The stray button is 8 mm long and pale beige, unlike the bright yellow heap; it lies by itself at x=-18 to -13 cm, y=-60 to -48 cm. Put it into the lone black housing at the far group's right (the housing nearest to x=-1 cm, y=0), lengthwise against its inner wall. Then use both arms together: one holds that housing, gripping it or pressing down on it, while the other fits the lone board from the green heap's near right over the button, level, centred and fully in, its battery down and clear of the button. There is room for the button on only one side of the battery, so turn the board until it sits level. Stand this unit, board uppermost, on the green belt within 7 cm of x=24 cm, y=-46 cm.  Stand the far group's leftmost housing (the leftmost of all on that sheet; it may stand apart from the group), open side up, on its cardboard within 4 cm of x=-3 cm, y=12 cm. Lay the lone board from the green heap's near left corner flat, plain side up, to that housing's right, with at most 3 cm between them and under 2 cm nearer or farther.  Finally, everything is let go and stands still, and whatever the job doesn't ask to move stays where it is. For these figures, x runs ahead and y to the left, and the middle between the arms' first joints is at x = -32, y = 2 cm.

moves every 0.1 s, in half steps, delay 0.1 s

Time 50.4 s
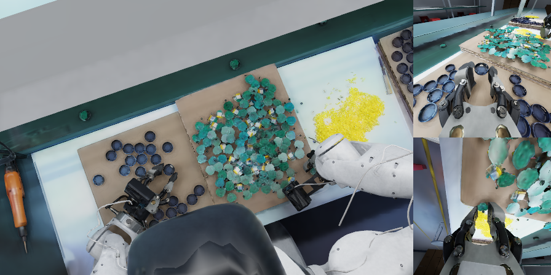C581 R572824280499600500438500579021e628711256 L476818281559509580580501440029e445766165

R463450505502516501500
R425460504502528501500
R400470504502538501500
R386472502501538503500
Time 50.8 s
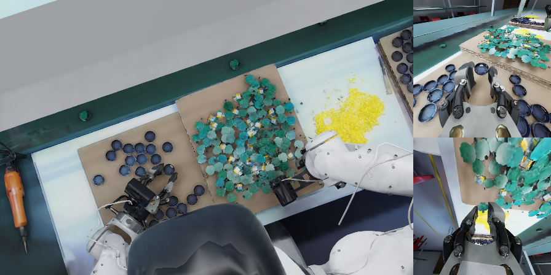C581 R563816280500600500454500589021e626712259 L476818281559509580580501440029e445766165

R388474502502538501500
R387476500502540501500
R389478501501540503500
R389480501499540502500
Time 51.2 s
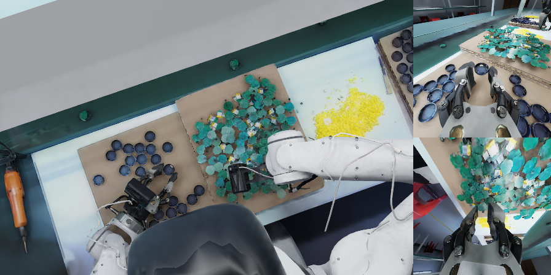C581 R540811279500600501484499599021e613723273 L476818281559509580580501440029e445766165

R388484502500542500500
R386488502502544501500
R387492500501544503500
R388496496499544502500
